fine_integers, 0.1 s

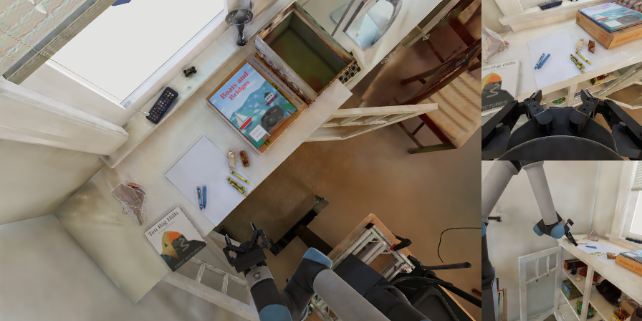R 572 199 449, 67 -17 -72, -30 -95 -6, 85. Camera 714 58 1227, 5 -4 -100, -68 -73 0
57217,19931,44897,28236,-4751,11488,8468

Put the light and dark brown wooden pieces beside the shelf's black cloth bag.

62269,14347,45921,27367,-6039,11292,8479
